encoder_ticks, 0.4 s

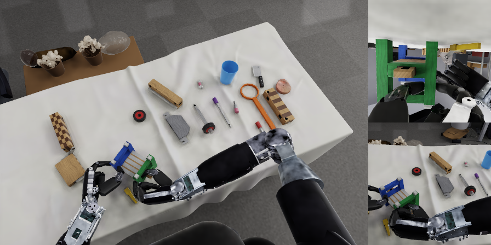R joints -67 -28 87 -99 117 7 17, 328 50 62, 80 56 -20, -58 81 -6, 15, tips 27 23 142, 16 61 140, 2 26 75, -14 30 76, -32 34 79. L joints -23 39 -37 -103 32 36 33, 395 100 60, 54 -77 -35, 81 59 -5, 17, tips -15 27 139, -5 69 135, 6 33 70, 22 35 69, 39 39 69. Camera 125 -7 764, 41 -18 -89, -39 -92 1
1285,1728,3041,920,3379,2124,2238,15,27,23,142,16,61,140,2,26,75,-14,30,76,-32,34,79,1787,2489,1625,870,2413,2454,2420,17,-15,27,139,-5,69,135,6,33,70,22,35,69,39,39,69

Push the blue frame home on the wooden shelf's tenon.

1285,1729,3041,920,3379,2125,2238,0,27,23,142,16,61,140,2,26,75,-14,30,76,-32,34,79,1786,2488,1624,871,2415,2453,2420,28,-15,27,139,-5,70,136,6,33,70,22,35,69,39,39,69
